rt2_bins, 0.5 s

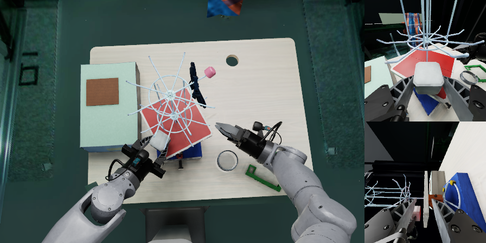R 370 -165 162, 54 84 -2, 1 -3 -100, 33. L 319 23 195, 71 -51 -49, -58 -81 1, 49. Camera 149 -38 1163, 23 -1 -97, -5 -100 0

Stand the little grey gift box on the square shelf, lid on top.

0 128 128 128 128 128 128 147 139 119 124 128 128 130 231
